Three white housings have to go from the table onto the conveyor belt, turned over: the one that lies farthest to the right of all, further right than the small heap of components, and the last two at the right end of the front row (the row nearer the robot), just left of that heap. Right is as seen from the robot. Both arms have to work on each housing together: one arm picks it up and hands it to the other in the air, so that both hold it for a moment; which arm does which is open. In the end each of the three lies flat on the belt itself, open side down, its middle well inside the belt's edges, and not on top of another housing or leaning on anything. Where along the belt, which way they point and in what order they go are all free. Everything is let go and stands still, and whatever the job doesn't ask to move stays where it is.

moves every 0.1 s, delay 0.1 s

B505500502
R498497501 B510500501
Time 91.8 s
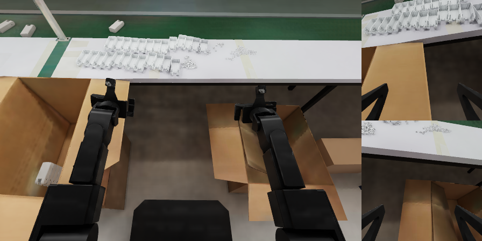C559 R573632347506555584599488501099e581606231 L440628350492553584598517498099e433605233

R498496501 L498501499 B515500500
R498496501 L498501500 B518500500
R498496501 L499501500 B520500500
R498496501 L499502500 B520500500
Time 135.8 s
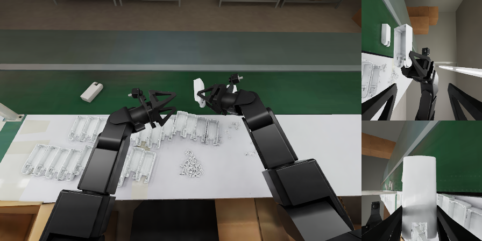C559 R523620347431549552557582498043e584602250 L499606329589500546500400500073e435609232

R512515520501499479490 L491502492
R512516519500500479490 L492501494
R513517519500500478490 L492500497
R512518519500499479490 L493499498
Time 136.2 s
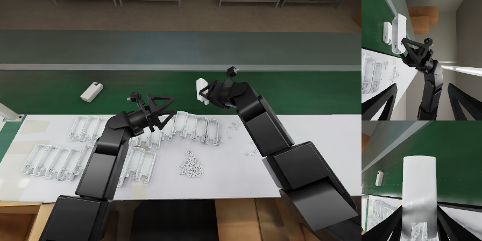C559 R527626354448567552578563497043e586598260 L498607327589500546500400500073e435609229

R514521520500499479490 L493499498
R516524520499500478490 L493499498
R515526519499500478490e490488524 L493500498
R512525520499500479490e486489524 L493500498
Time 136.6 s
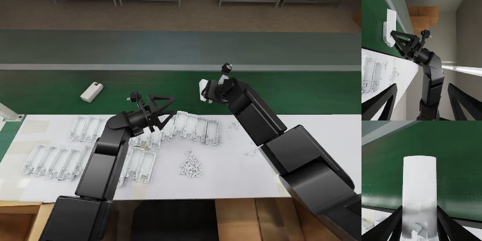C559 R534635361471580552593536497043e584593269 L498607327589500546500400500073e435609229

R507525518498500480490 L493500498
R507523518499499479490 L493500498
R508522517500499482490 L493500499
R508523514500500485490 L493500499
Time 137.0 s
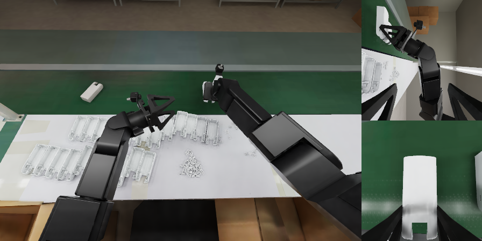C559 R537644367492586551599511497043e579589278 L498607327588500547500400500073e434609229

R506522509499500489490 L495500499
R503520505499500493490 L496499499
R503514504500500496490 L496499499
R501511503 L497500499
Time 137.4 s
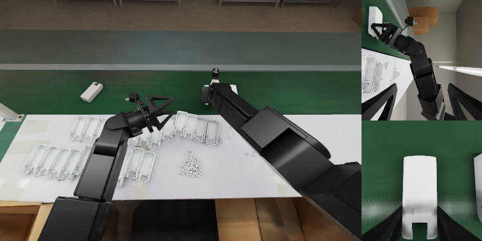C559 R539653369500587550600502496043e574587282 L497607326588500547501400500073e434609229

R501506503 L497500499
R501507500 L497500499
R502507498499500498523 L497500499
R502507498498500498523 L498499499
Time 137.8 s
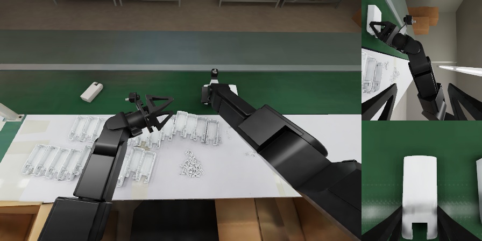C559 R539653371501586551600502496049e573587282 L497607326588500547501400500073e434609229

R502501498498500498517 L498499500
R498494498
R497481496
R498471493
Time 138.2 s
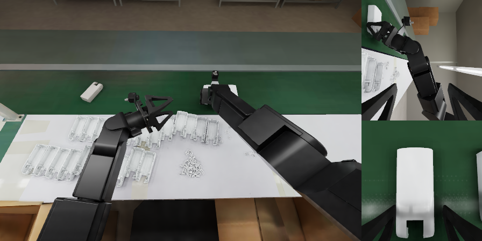C559 R539652369502588547600500494065e574587281 L496607326588500547501400499073e434609228

R501469484503499500461
R503475473502501499461
R500483473502500499475
R496485473502500500500e511513478
